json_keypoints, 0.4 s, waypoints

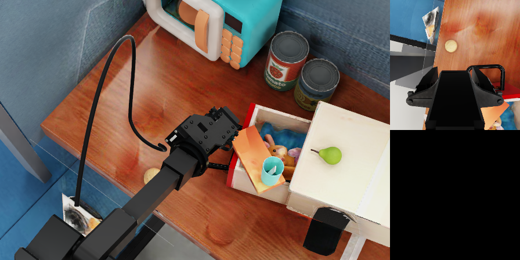R 253 67 157, -8 31 -95, 97 24 -1, 53. Camera 28 -131 915, 32 26 -91, 63 -77 0
{"arm": {"points": [262.9, 29.9, 270.8, 218.0, 58.0, 157.1, 288.6, 75.2, 156.7]}}

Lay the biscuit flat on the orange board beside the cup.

{"arm": {"points": [225.2, 119.5, 163.1, 188.6, 121.2, 43.2, 261.3, 122.0, 43.0]}}
